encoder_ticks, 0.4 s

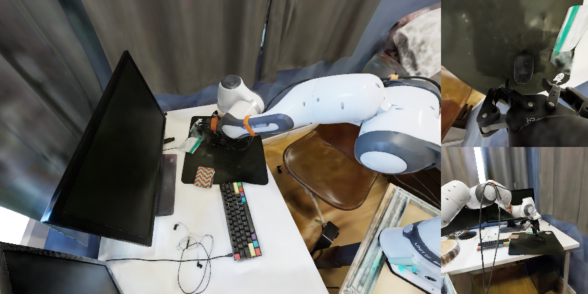R joints 17 56 -15 -70 2 136 78, 800 64 76, 20 -15 -97, 92 37 13, 83. Camera 378 518 746, 43 -43 -79, -71 -71 0
2242,2682,1877,1255,2068,3596,2937,83

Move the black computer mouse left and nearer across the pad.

2245,2711,1873,1276,2064,3608,2948,83
